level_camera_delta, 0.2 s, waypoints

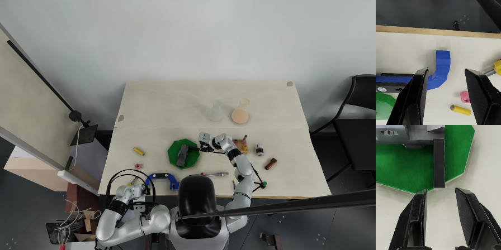R 50 992 479, -62 77 15, 23 -1 97, 28. L -240 1000 256, -4 95 30, -100 -3 -4, 37. Camera 1053, -2 85 53, 100 3 0

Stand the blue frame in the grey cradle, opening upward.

R501500500499500500499 L504497505503501500501
